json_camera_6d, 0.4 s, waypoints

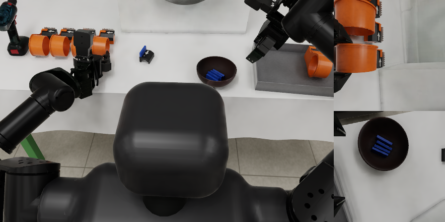R 270 -184 956, -40 42 81, 43 -70 57, 93. L -244 -207 1085, 4 -56 83, 100 8 0, 47. Camera 685, -2 -68 -74
{"right": {"position": [0.270, -0.184, 0.956], "rotation": [-0.811, -0.576, -0.101, 0.426, -0.701, 0.572], "gripper": 0.093}, "left": {"position": [-0.244, -0.207, 1.085], "rotation": [0.068, -0.826, -0.559, 0.997, 0.080, 0.004], "gripper": 0.047}}

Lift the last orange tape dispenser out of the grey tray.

{"right": {"position": [0.338, -0.182, 0.960], "rotation": [-0.901, -0.433, 0.000, 0.351, -0.730, 0.587], "gripper": 0.093}, "left": {"position": [-0.244, -0.205, 1.084], "rotation": [0.069, -0.827, -0.557, 0.997, 0.080, 0.004], "gripper": 0.060}}
